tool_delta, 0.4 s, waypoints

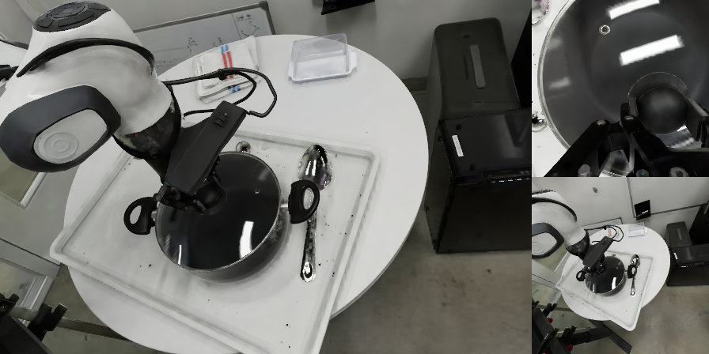R -239 465 313, 0 100 0, -50 0 -87, 46. Camera 615, -23 79 56, 96 27 0

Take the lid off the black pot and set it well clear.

R498502472499500500460
